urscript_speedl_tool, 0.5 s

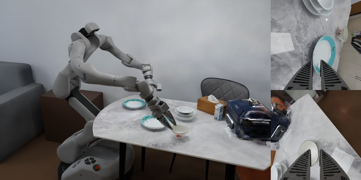R 230 741 1378, 61 79 5, -63 52 -58, 29. L 126 777 1720, 8 72 -69, 9 -70 -71, 25. Camera 851, 0 34 94, 100 0 0

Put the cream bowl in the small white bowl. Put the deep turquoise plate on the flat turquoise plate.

speedl(in_tool([-0.025, 0.020, 0.051, 0.00, 0.00, 0.00]), a=5) # right
rq_move(191) # right
speedl(in_tool([-0.003, -0.027, 0.055, 0.00, 0.00, 0.00]), a=5) # left
rq_move(199) # left
